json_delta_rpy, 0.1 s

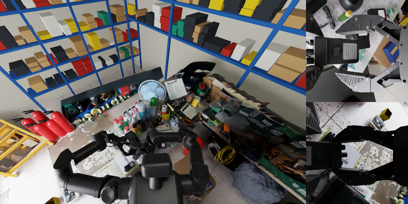R 302 153 130, 13 49 -86, 97 -26 0, 79. L 318 198 125, -14 -54 -83, -97 26 0, 56. Camera -104 25 1255, 66 -4 -75, -6 -100 0

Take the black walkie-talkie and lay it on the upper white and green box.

{"right": {"position": {"x": 2.4, "y": -10.5, "z": 7.5}, "rotation": {"roll": -0.1, "pitch": 0.4, "yaw": 0.6}, "grip": 0.74}, "left": {"position": {"x": -0.1, "y": 5.8, "z": -2.3}, "rotation": {"roll": 0.0, "pitch": 0.0, "yaw": 0.9}, "grip": 0.13}}
